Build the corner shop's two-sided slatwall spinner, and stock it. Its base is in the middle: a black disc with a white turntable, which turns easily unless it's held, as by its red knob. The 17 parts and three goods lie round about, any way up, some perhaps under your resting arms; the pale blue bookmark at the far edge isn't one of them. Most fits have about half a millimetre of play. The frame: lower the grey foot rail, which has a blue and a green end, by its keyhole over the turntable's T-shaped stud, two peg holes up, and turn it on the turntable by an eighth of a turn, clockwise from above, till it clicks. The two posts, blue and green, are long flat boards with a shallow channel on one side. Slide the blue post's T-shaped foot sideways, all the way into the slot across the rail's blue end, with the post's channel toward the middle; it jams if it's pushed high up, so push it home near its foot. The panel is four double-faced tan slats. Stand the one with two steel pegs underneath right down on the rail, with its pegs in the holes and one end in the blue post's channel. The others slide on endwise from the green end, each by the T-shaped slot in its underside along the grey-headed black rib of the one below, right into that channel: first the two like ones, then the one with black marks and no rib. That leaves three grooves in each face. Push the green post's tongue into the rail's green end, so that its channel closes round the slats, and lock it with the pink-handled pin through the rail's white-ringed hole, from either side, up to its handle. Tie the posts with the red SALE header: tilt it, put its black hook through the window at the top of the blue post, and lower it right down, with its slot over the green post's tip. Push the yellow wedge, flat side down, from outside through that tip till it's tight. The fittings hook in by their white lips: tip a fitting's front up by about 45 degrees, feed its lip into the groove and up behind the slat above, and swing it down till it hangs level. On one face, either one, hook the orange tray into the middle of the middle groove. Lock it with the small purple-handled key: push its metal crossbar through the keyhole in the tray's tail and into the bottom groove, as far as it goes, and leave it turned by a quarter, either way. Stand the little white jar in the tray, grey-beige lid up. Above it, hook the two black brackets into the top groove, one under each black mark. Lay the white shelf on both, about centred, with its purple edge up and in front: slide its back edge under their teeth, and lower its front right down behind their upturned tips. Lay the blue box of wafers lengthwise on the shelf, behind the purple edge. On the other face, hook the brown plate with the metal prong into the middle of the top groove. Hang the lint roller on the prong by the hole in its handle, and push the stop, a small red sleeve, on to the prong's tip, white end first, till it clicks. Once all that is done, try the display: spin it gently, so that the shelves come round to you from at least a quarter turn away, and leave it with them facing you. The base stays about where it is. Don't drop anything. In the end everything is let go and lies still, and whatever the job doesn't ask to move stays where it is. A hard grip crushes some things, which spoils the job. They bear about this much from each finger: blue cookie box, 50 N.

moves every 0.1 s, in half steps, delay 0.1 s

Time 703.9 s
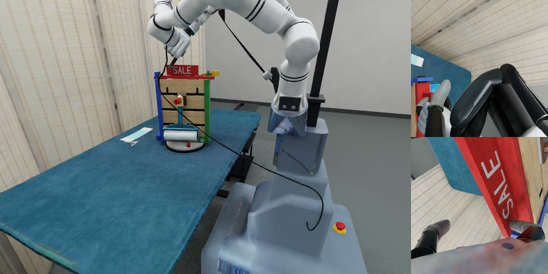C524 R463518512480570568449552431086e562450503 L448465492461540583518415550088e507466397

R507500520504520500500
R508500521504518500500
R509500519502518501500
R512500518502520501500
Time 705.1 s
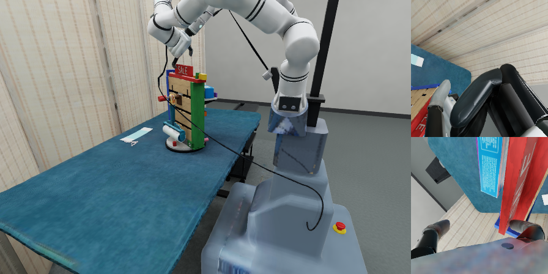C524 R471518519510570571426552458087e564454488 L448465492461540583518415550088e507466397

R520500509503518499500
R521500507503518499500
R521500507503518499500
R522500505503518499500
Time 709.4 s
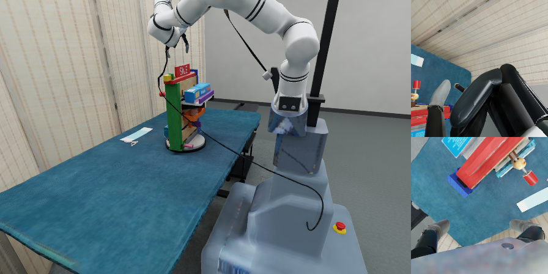C524 R463510532509596525413520455087e558453513 L448465492461540583518415550088e507466397

hold
hold
hold
hold
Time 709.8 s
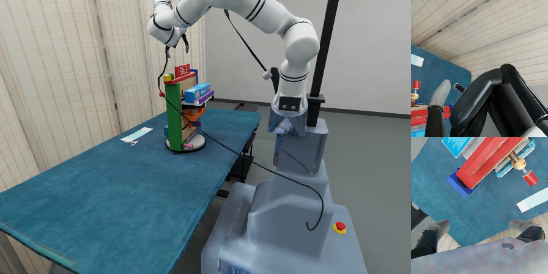C524 R463510532509596525413520455087e558453513 L448465492461540583518415550088e507466397

hold
hold
hold
hold
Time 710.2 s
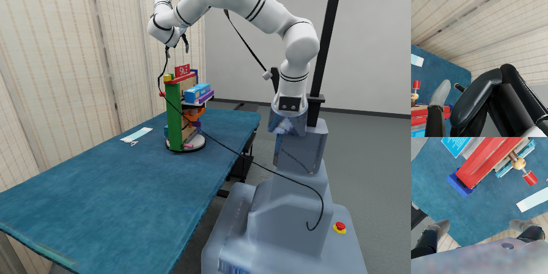C524 R463510532509596525413520455087e558453513 L448465492461540583518415550088e507466397

hold
hold
hold
hold
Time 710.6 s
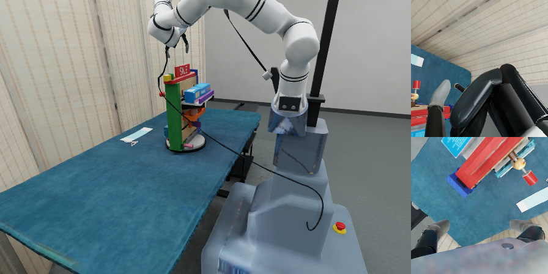C524 R463510532509596525413520455087e558453513 L448465492461540583518415550088e507466397

done
